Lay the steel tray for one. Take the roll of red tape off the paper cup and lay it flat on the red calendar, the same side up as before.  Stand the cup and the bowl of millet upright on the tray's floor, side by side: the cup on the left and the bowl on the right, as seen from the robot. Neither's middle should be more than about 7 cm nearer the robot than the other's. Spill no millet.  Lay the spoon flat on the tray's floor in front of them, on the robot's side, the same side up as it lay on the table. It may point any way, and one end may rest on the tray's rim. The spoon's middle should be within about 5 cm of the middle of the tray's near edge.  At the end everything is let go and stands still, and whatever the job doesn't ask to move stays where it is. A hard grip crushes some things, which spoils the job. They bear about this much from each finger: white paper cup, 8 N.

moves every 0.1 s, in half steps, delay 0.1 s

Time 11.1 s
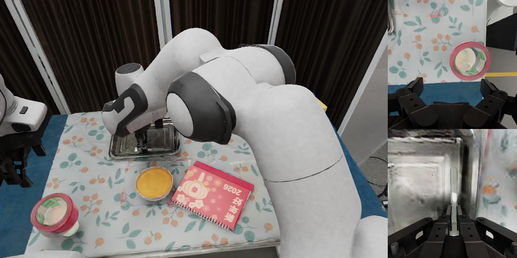C546 R449698421498600498508498400007e511572342 L398643359500600500500500400085e425543247

R493510513502506496493
R493510513502506496514
R493510513502506496510
R493510511502504494510
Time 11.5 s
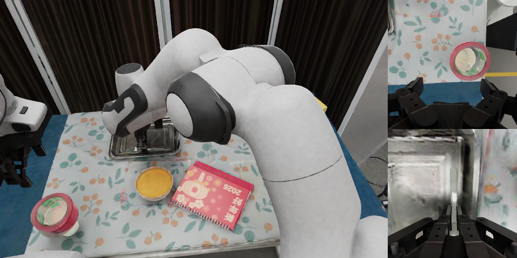C546 R449698421498600499507499400012e511573342 L398643359500600500500500400085e425543247

R497508508502502494500
R500506504
R504504500
R506502498
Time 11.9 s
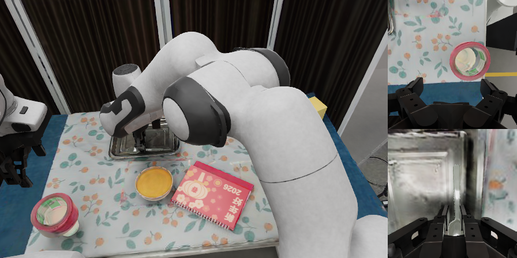C546 R447699423499600500506500400017e509574342 L398643359500600500500500400085e425543247

R506502498
R506502498
R506502498
R506502498
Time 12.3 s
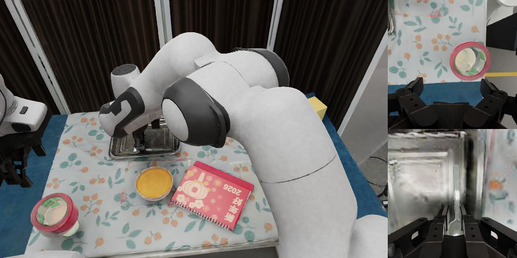C546 R447699423500600500506500400017e509574342 L398643359500600500500500400085e425543247

R506484498
R506464498
R510432481
R511400463504502502500
R521384417510500503500
R533382372514500503500
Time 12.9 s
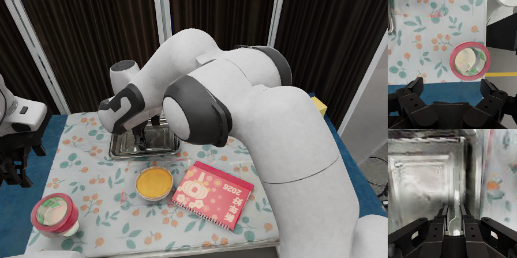C546 R448696423501600500506500400017e510573342 L398643359500600500500500400085e425543247

R544402327518500503500
R552424302522500504500
R561446292524500504511
R567458293524500506511
